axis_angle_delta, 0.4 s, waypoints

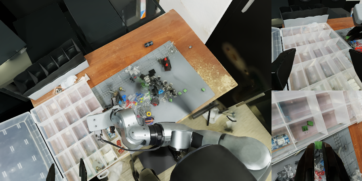R 323 124 77, 45 32 -83, 88 -28 37, 10. L 221 288 155, 91 -34 -25, -34 -94 6, 82. Camera 161 79 748, 26 -13 -96, -49 -87 -1

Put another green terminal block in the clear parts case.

right position: 1.2 2.6 -3.1; rotation: -0.38 -0.46 0.80 0.9; gripper: 0.0
left position: 0.0 0.0 0.0
